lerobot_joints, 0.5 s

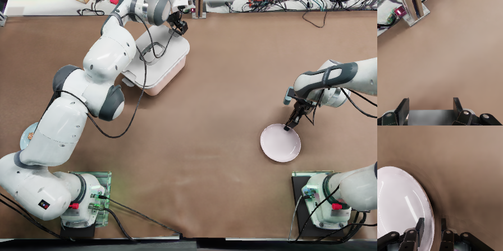R joints 17 10 -6 -152 28 138 -74, 290 -414 22, -40 23 -88, 76 -45 -47, 26. L joints -34 64 17 -41 -23 119 18, 755 106 151, 20 -18 -96, -63 -78 2, 64. Camera -46 37 1051, 32 2 -95, 0 -100 -2
{"right_j1.pos": 17.0, "right_j2.pos": 9.7, "right_j3.pos": -6.0, "right_j4.pos": -152.5, "right_j5.pos": 27.8, "right_j6.pos": 138.4, "right_j7.pos": -73.5, "right_grip.pos": 31, "left_j1.pos": -33.9, "left_j2.pos": 64.4, "left_j3.pos": 17.3, "left_j4.pos": -41.5, "left_j5.pos": -23.5, "left_j6.pos": 119.5, "left_j7.pos": 18.4, "left_grip.pos": 75}

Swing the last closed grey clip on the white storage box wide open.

{"right_j1.pos": 17.0, "right_j2.pos": 9.7, "right_j3.pos": -6.0, "right_j4.pos": -152.5, "right_j5.pos": 27.8, "right_j6.pos": 138.4, "right_j7.pos": -73.5, "right_grip.pos": 31, "left_j1.pos": -33.9, "left_j2.pos": 64.9, "left_j3.pos": 17.3, "left_j4.pos": -40.8, "left_j5.pos": -23.1, "left_j6.pos": 120.5, "left_j7.pos": 19.2, "left_grip.pos": 98}
